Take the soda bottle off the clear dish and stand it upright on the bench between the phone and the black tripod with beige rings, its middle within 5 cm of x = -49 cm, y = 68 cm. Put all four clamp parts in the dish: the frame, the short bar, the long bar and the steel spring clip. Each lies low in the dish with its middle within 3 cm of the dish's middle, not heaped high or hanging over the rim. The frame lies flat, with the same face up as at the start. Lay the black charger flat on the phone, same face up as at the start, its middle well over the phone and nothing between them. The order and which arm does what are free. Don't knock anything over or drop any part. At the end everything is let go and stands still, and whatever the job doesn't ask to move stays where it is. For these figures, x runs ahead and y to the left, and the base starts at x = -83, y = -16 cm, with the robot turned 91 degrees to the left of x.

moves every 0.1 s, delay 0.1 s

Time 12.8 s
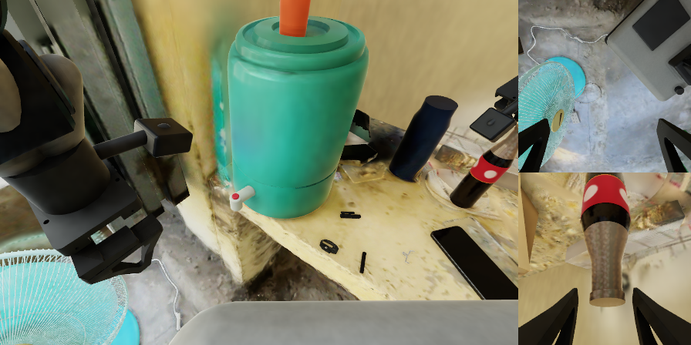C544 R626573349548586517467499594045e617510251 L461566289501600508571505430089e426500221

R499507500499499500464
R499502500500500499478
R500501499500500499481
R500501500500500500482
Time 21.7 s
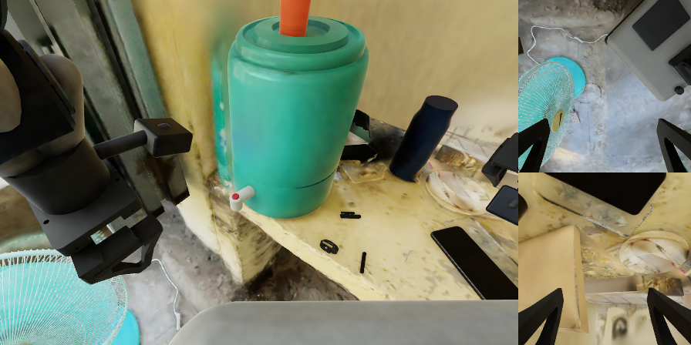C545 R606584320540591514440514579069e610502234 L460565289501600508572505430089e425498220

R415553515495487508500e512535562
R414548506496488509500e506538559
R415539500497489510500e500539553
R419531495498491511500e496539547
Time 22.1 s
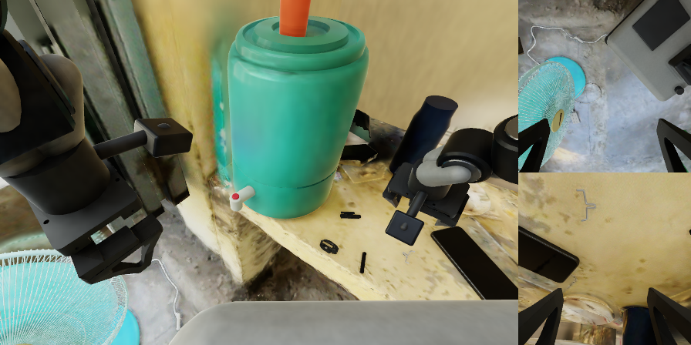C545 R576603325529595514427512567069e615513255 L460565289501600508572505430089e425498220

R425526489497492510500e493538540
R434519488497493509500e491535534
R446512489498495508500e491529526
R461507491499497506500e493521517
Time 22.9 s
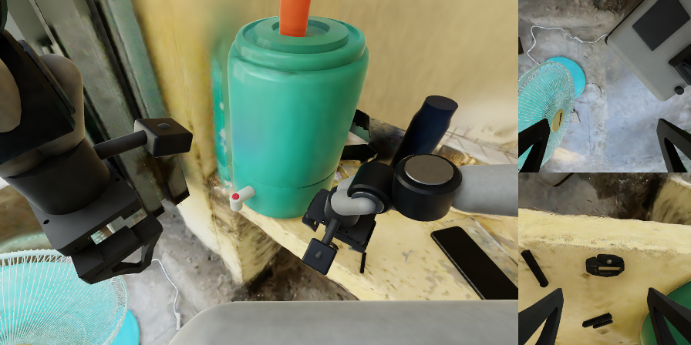C545 R536614319508599512417500555069e610533276 L460565289501600508572505430089e425498220

hold
hold
hold
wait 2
R501508501500502500489
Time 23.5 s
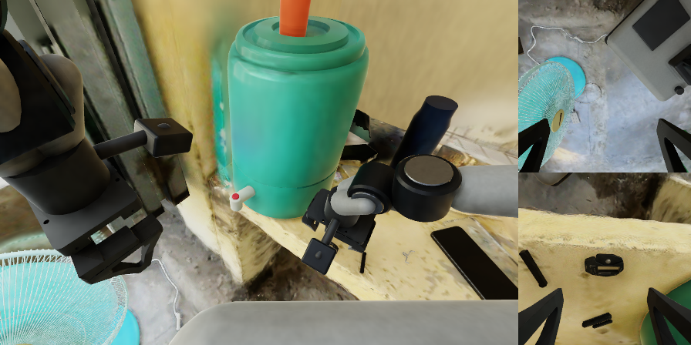C545 R536614319508599513417499556069e610533276 L460565289501600508572505430089e425498220

R502517501500504500489
R502521500499503500493
R501518500e494502507
R500513501e494498507
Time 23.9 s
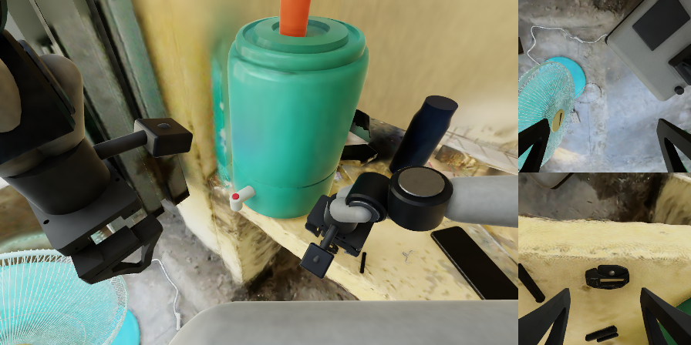C545 R537620319508599512419499559057e610536277 L460565289501600508572505430089e425498220

R501509503
R500504505
R501503504
R501500504501501499494
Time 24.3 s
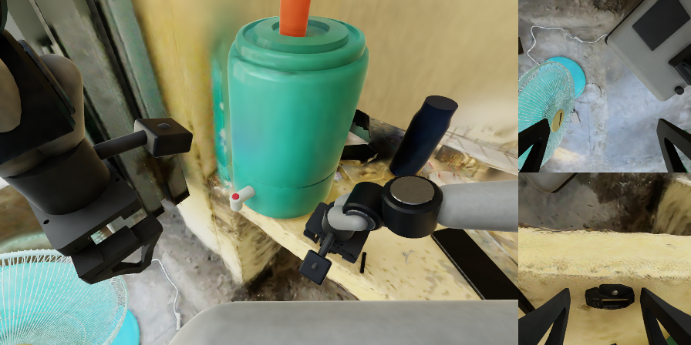C545 R537624318508599511419500559058e609536279 L460565289501600508572505430089e425498220

R501499505501501499494e496492504
R502499503501500499492e497492503
R502500502500500500495
hold
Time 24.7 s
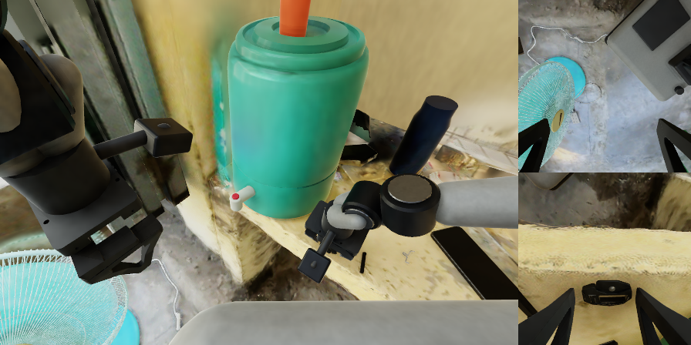C545 R537624319508599512419499559048e608535280 L460565289501600508572505430089e425498220

hold
hold
hold
R501500501500500500471
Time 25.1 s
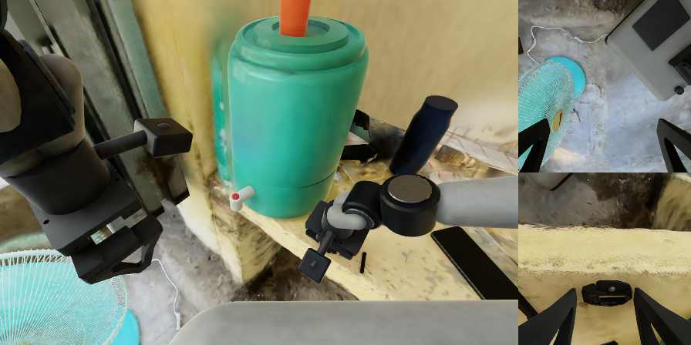C545 R537624319508599512419499559047e608535280 L460565289501600508572505430089e425498220

R500500501500500500471
R500500501500500500480
R500500500500500500480
R501500500500500500480
R500493500
R500486500
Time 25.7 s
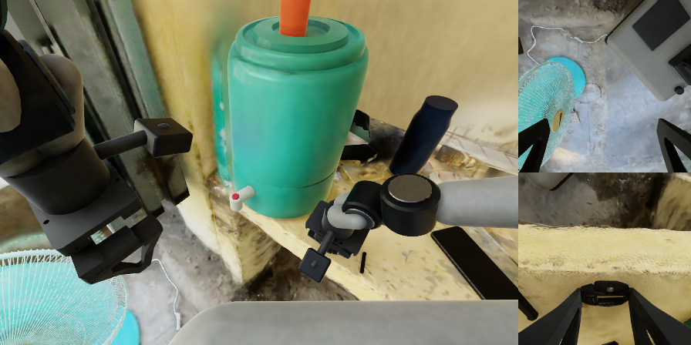C545 R537624319508599512420500559038e608534279 L460565289501600508572505430089e425498220

R499474499
R499464502
R500474502e499478497
R501490501e497487500
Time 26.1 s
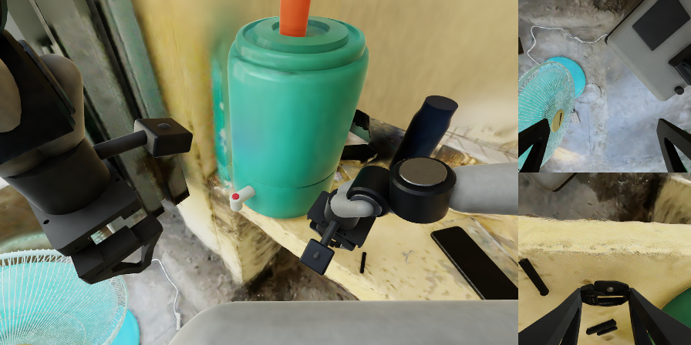C545 R537616319507599511419500559038e609530278 L460565289501600508572505430089e425498220

hold
hold
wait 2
R511500505
R522500510
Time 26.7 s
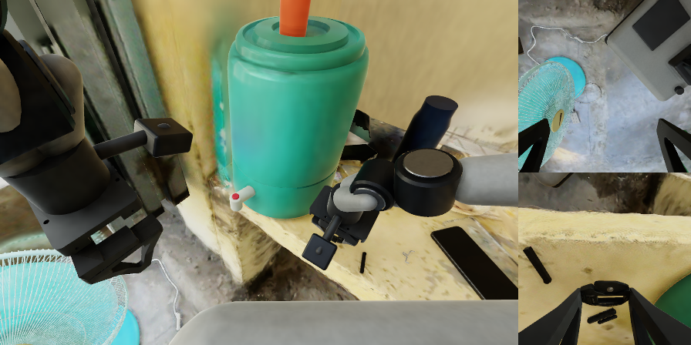C545 R537613319508599512419499559038e609526277 L460565289501600508572505430089e425498220

R533500515
R535498518
R535498516e503484487
R535498516501502499490e502485488
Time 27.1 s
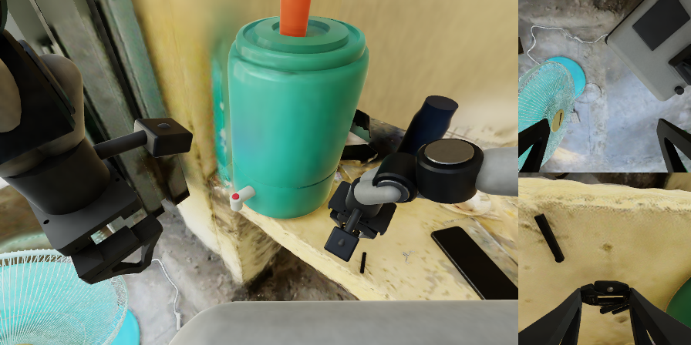C545 R546614323507599511419500558038e611523272 L460565289501600508572505430089e425498220

R535496517
R533498514
R535498516
R535498515500502500490
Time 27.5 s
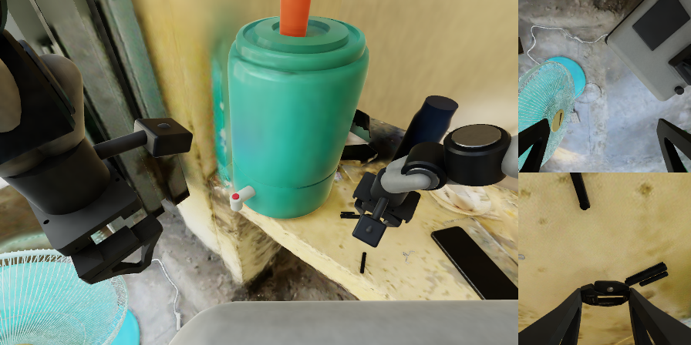C545 R561614330508599512419500559038e612519268 L460565289501600508572505430089e425498220

R534498514
R534499513
R534500513500502500490
R534500513
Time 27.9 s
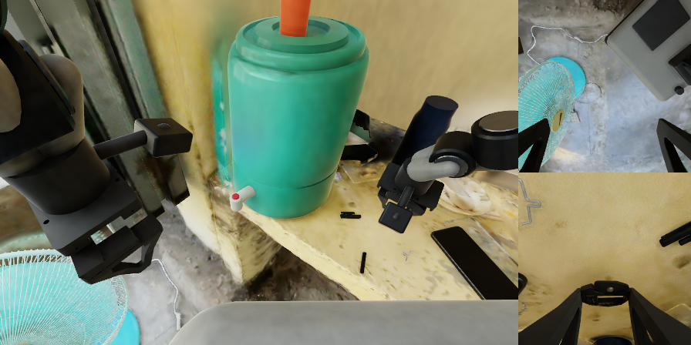C545 R575613336509599512420500560038e613517265 L460565289501600508572505430089e425498220

R533499513
R533499513
R533499513
R533500513500502500490
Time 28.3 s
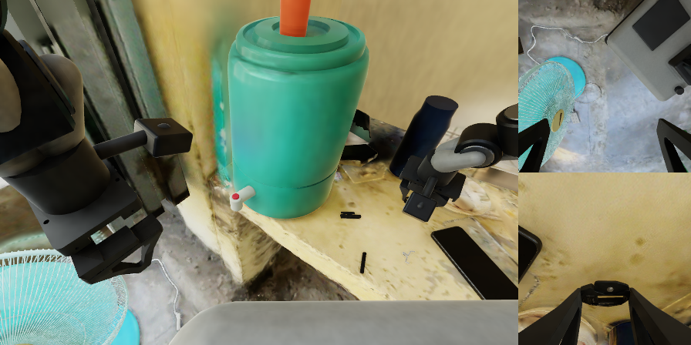C545 R588613341509599511421500561038e613517265 L460565289501600508572505430089e425498220

R533500514
R533500514
R531500515
R530500516
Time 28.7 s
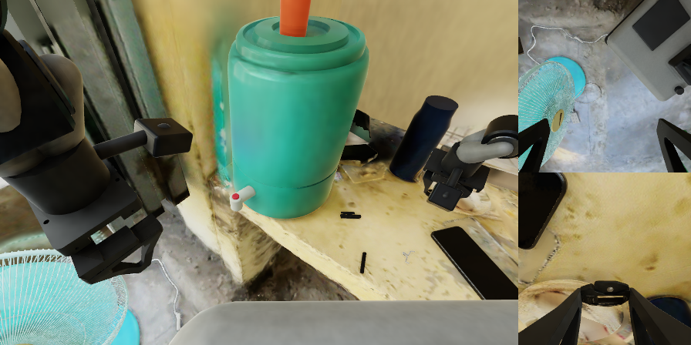C545 R601613346509599511423500563038e613519266 L460565289501600508572505430089e425498220

R530500516500501500490
R530500516
R529501516
R527501515
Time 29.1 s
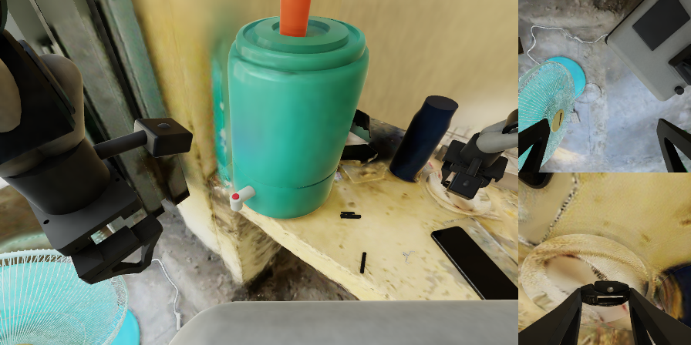C545 R615612353510599511423500564038e613522272 L460565289501600508572505430089e425498220

R515502510
R511502509
R511502509
R515500510
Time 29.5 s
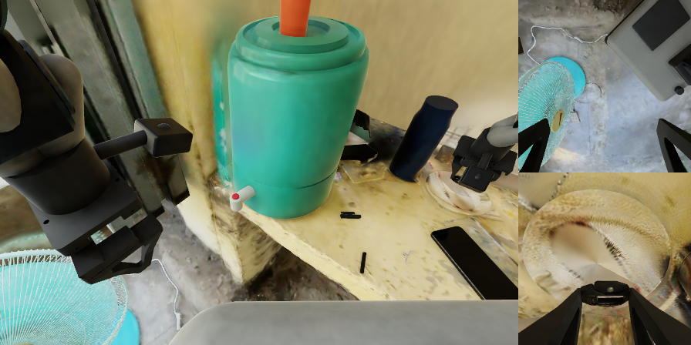C545 R623612357509599511423500564038e611526276 L460565289501600508572505430089e425498220

R511501507
R505502505
R502504504
R502506503
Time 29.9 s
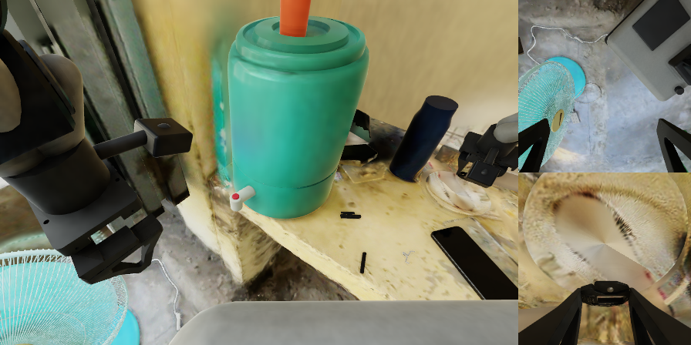C545 R627613360510599511423500564038e610529280 L460565289501600508572505430089e425498220

R503506503
R503506502
R503505502
R502505502
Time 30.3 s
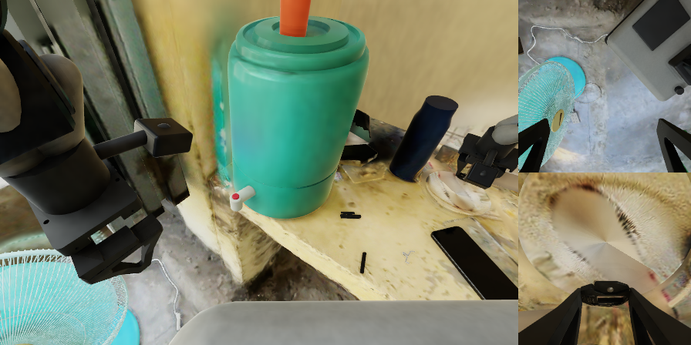C545 R628615361510599511423500564038e609531282 L460565289501600508572505430089e425498220

R502505502
R501503502
hold
hold
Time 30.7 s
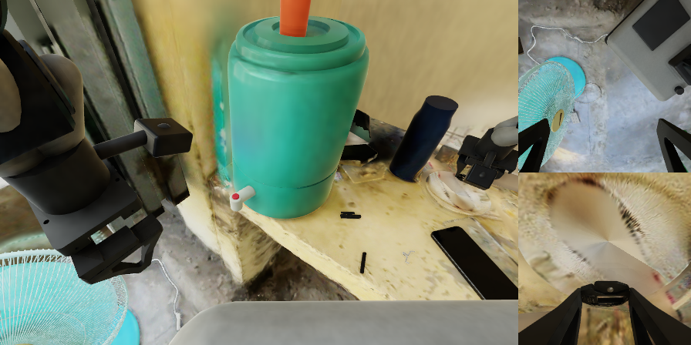C545 R629616361510599511423500564038e609532283 L460565289501600508572505430089e425498220

hold
hold
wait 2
R497503496500501499490
R495506493
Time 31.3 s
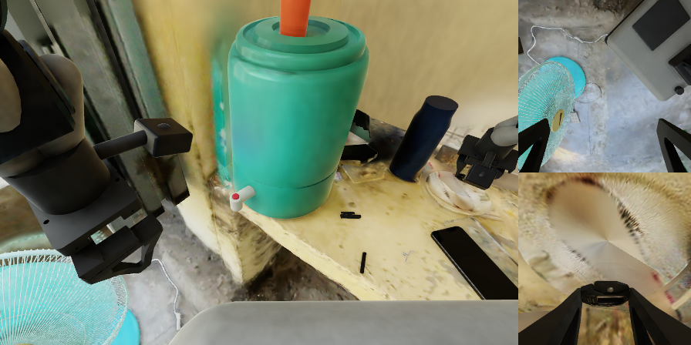C545 R629616362509599512423500564038e609532283 L460565289501600508572505430089e425498220

R494509493
R501508496
R500509498
R499510498
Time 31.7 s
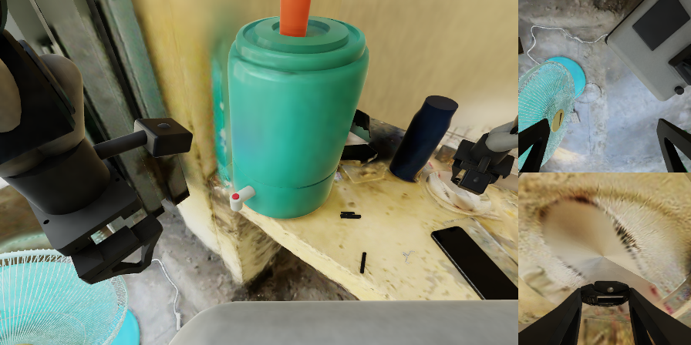C545 R627618360510599512423500564038e610532281 L460565289501600508572505430089e425498220

R499508499
R500505500
R499502501
hold
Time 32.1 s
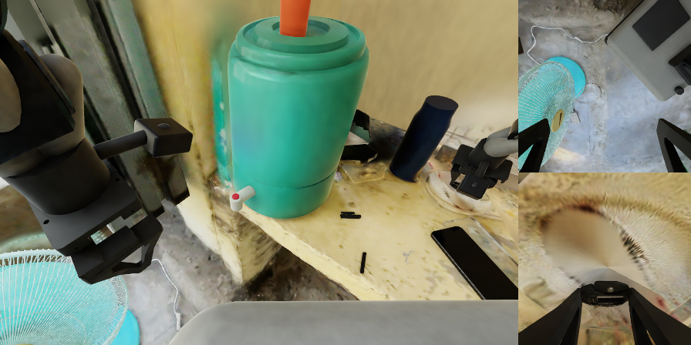C545 R627621359510599511423501564038e610533281 L460565289501600508572505430089e425498220

hold
hold
R500499500501500500514
R501500500500500500506
R499501500500500500505
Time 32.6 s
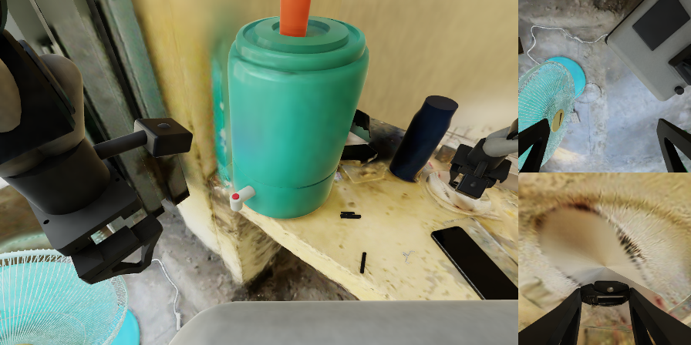C545 R627621360510599512423500564039e610534281 L460565289501600508572505430089e425498220

hold
hold
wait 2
R500493500
R500486499
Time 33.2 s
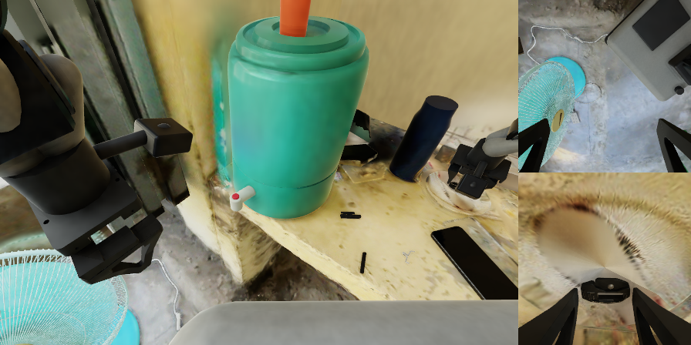C545 R627622360510599512423500564044e610534281 L460565289501600508572505430089e425498220

R501480499
R503474502
R501475501500499500540
R500478500500499500540
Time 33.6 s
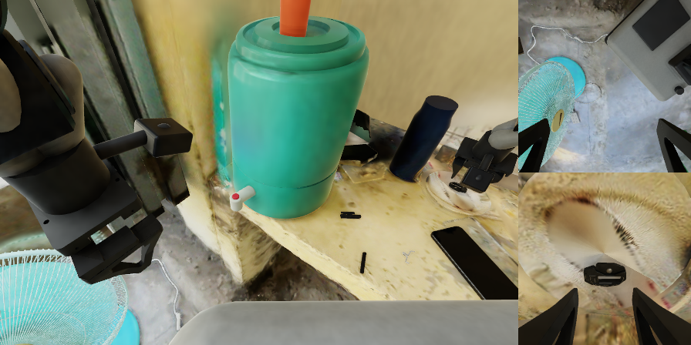C545 R627615360509599512424500565051e610530280 L460565289501600508572505430089e425498220

R500486500500500500532
R501493500500500500512
R501498499
hold
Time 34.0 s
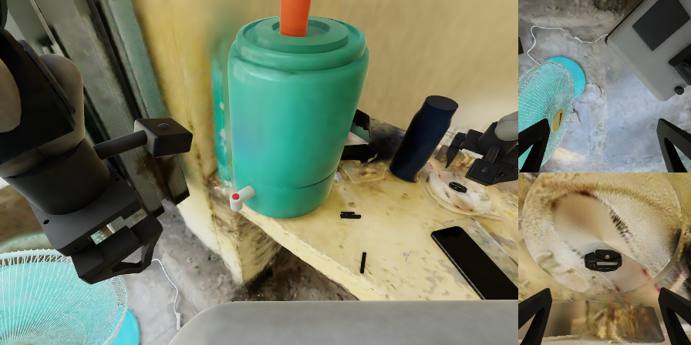C545 R626611360509599512424499565088e610528279 L460565289501600508572505430089e425498220

hold
hold
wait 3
R492496491
R483494481
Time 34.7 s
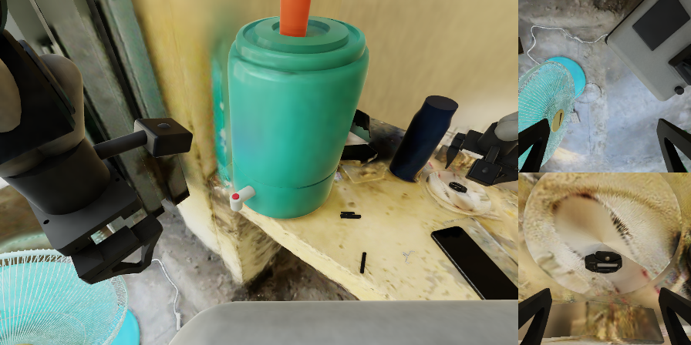C545 R626611359509599511423500564088e611527278 L460565289501600508572505430089e425498220

R478490477500500501500
R480486479500499501500
R478483482
R475482483500499501500
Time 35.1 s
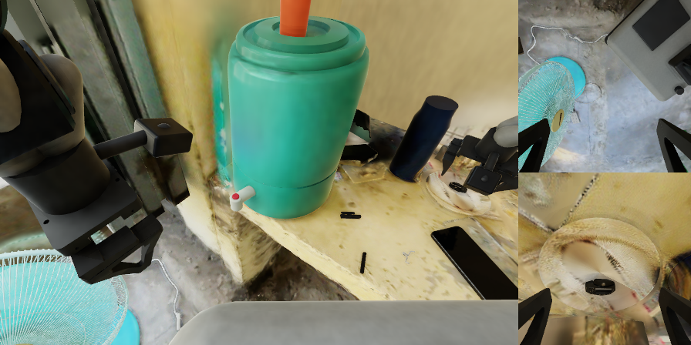C545 R617608350507599510422499563088e613520270 L460565289501600508572505430089e425498220

R475479486500500502500
R477477489501502502500
R475473494501505502500
R474471497500506502500
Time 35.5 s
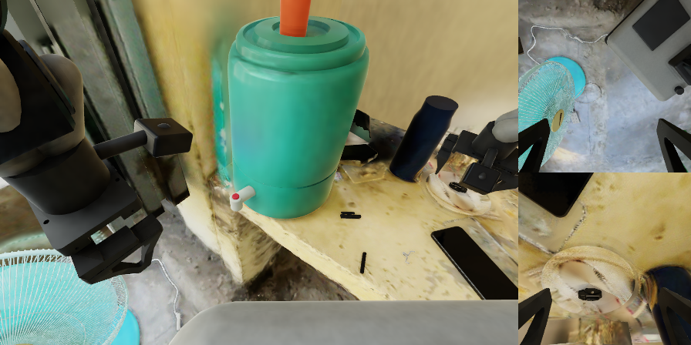C545 R607600345505599510423498564088e613514263 L460565289501600508572505430089e425498220

R474468504500508502500
R474468509500511502500
R476472513500512502500
R477474517500512502500
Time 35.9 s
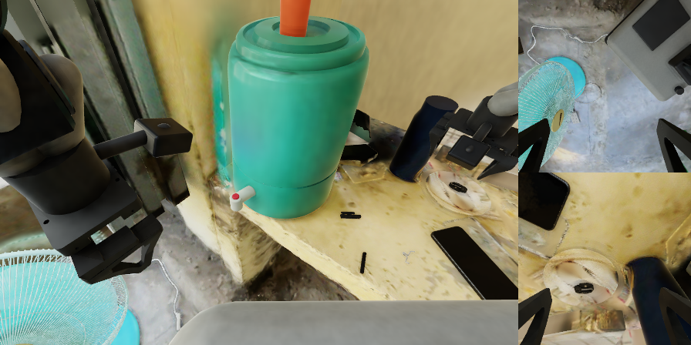C545 R598588346504600508433496574088e612510260 L460565289501600508572505430089e425498220

R477478521500512503500
R477479526501513503500
R479483529501514502500
R482487530500515502500
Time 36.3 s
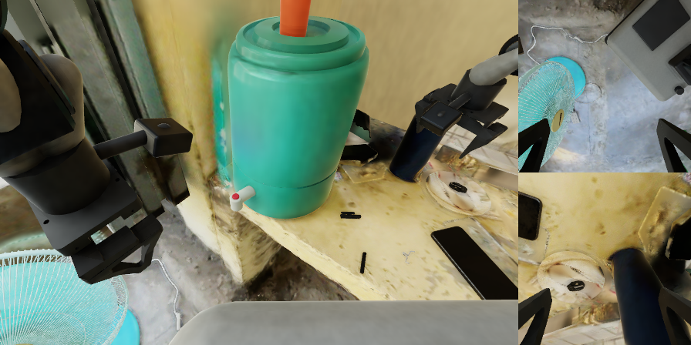C545 R590580354502600507448495585088e611509265 L460565289501600508572505430089e425498220

R482492532500514502500
R483496534501513502500
R483502534501512502500
R483505533500512502500
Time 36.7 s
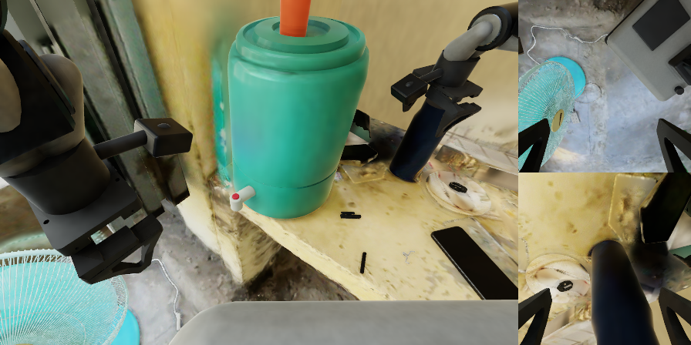C545 R585576367502600508466493594088e607512275 L460565289501600508572505430089e425498220

R484513531500511502500
R484516531500510502500
R486519530500509502500
R487521528500507501500
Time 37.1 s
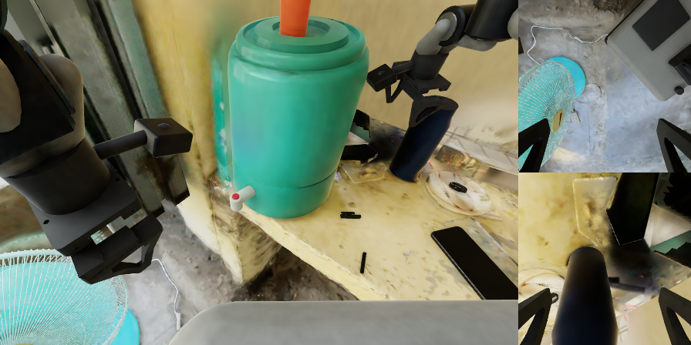C545 R580580380501600509481491598088e601517286 L460565289501600508572505430089e425498220

R490516516500504501500
R491516511500503501500
R493515512500503501500
R496516513500504500500
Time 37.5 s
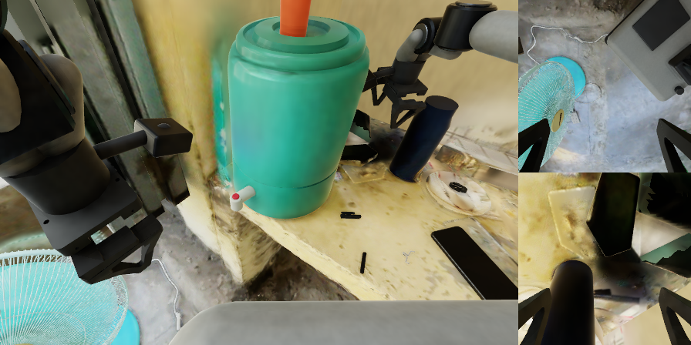C545 R576586386501600508486492599088e596522293 L460565289501600508572505430089e425498220

R493514509
R494512506
R498509505
R499510503
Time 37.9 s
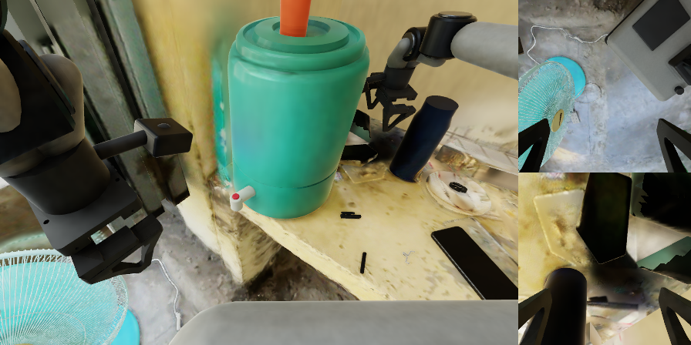C545 R575591389501600508489492599088e593525297 L460565289501600508572505430089e425498220

R499509502
R498508502e496499502
R499507503e496499502
R498507502
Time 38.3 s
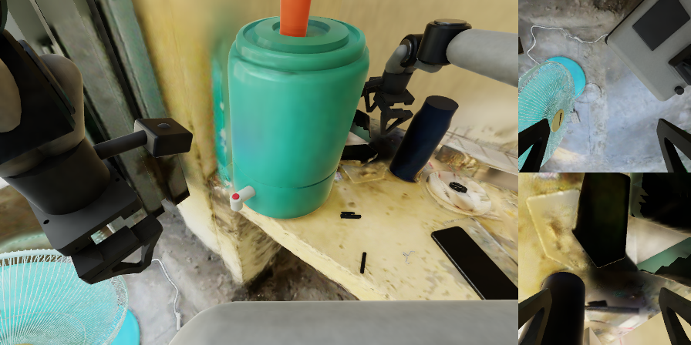C545 R575594390501600508490492599088e592526297 L460565289501600508572505430089e425498220

R496505503
R498504502
R500502501
hold
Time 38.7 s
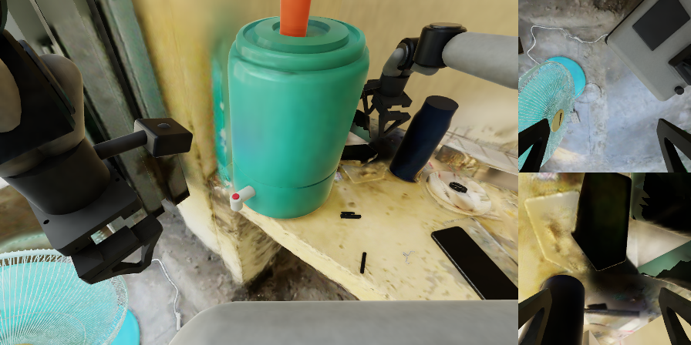C545 R574595390501600508489492599088e591527298 L460565289501600508572505430089e425498220

R500502501
R499502501
R500502501
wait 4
R500512501499501500500
R500525502497500500500
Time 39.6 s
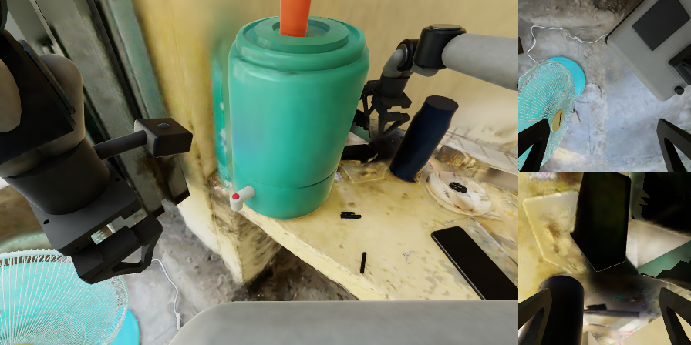C545 R575596391501600508490492599088e591528298 L460565289501600508572505430089e425498220

R500536501494500500500
R499539500493500500500
R497537499495500500500
R495537498496499501500
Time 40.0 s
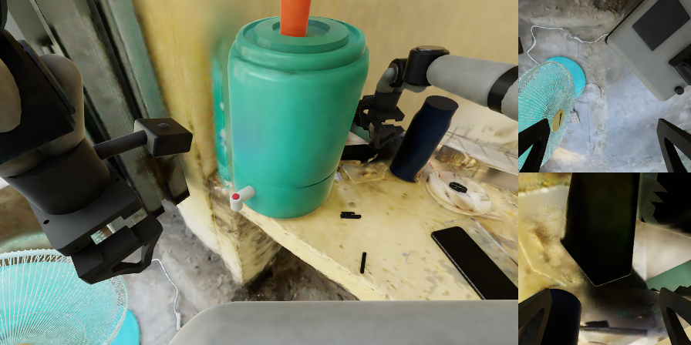C545 R576608392502600503491497600088e586534302 L460565289501600508572505430089e425498220

R496533499
R498528499
R497519499
R497512500
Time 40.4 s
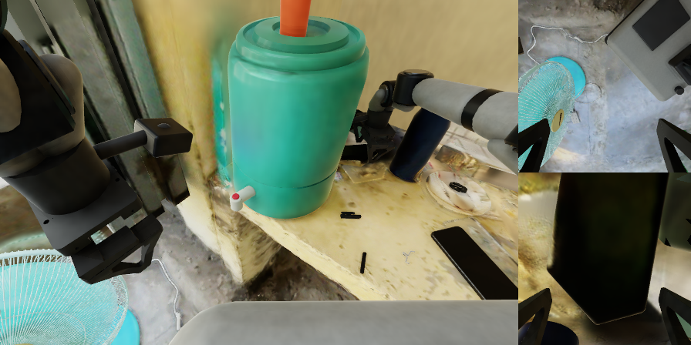C545 R576619392501600500490500600088e582540305 L460565289501600508572505430089e425498220

R499506501
R499503501
R499501500501500500460
R499500500500500500460
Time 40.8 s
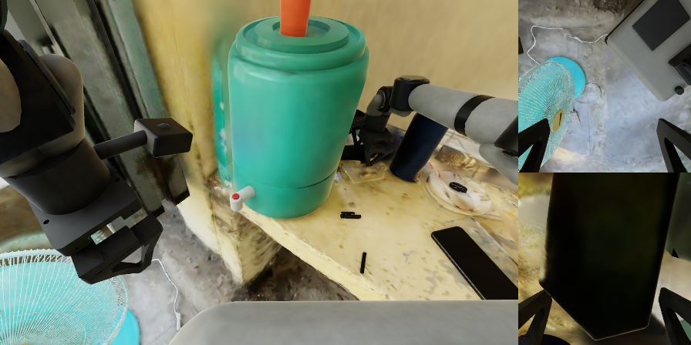C545 R575623392501600500490500599082e580542305 L460565289501600508572505430089e425498220

R498492500500500500472
R500485499500500500476
R498474499500500500476
R502462502500500499476
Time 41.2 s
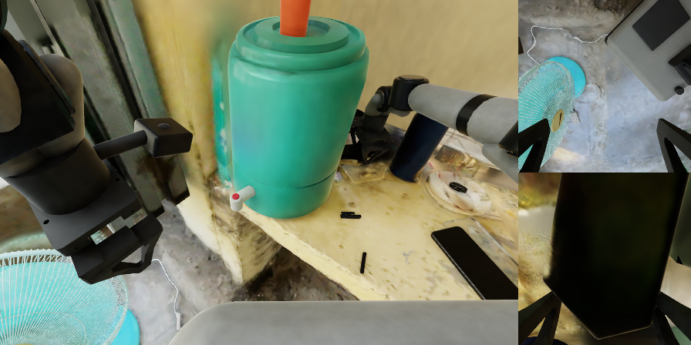C545 R573621391500600500489500599072e581541305 L460565289501600508572505430089e425498220

R502470503
R501485502
R499497499
R499501497
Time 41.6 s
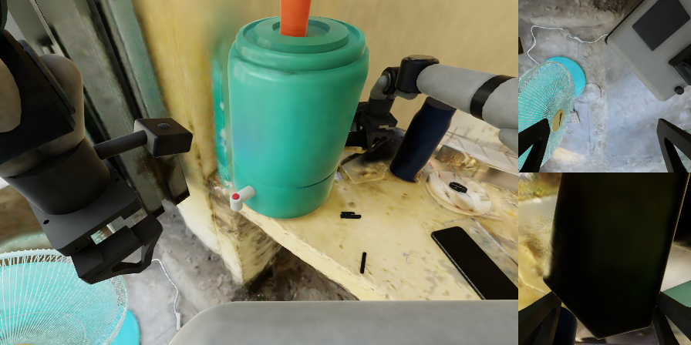C545 R574612393501600502489499599072e583536304 L460565289501600508572505430089e425498220

R500500498
hold
hold
hold
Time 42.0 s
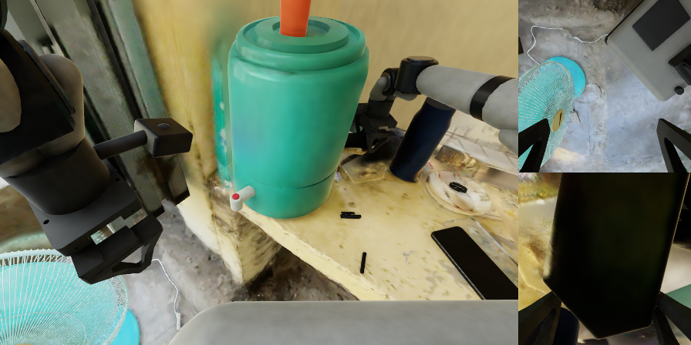C545 R574612392501600501489500599072e584536304 L460565289501600508572505430089e425498220

R502495485500499500490
R503491471500497500490
R508489470501497500490
R500500500500500500490 B500500500
R500500500500500500490
